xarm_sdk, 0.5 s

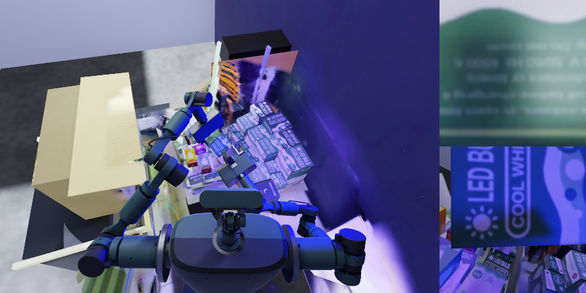R 447 -4 420, 87 48 -15, 50 -79 35, 86. L 513 44 437, -4 -36 -93, 61 -75 26, 79. Camera -125 41 1369, 54 -2 -84, 1 -100 2
right.set_servo_cartesian([446.6, -4.4, 420.3, 112.7, -67.7, 97.7])
right.set_gripper_position(850)
left.set_servo_cartesian([512.8, 43.9, 436.6, 164.4, 14.5, 35.4])
left.set_gripper_position(776)

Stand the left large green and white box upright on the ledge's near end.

right.set_servo_cartesian([452.9, -1.0, 418.8, 112.6, -67.9, 98.2])
left.set_servo_cartesian([512.7, 44.0, 436.5, 164.4, 14.5, 35.4])
left.set_gripper_position(705)
